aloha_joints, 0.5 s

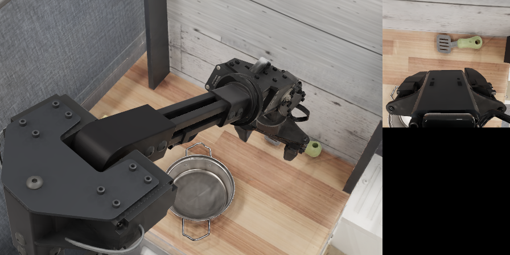R joints -7 13 18 6 45 -16, 357 -31 64, 25 3 -97, 8 -100 -1, 51. Camera 0 -150 615, 47 32 -82, 56 -83 0
[-0.130, 0.233, 0.323, 0.113, 0.779, -0.287, 0.99]

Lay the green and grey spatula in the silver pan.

[-0.226, 0.344, 0.232, 0.228, 0.725, -0.466, 1.00]
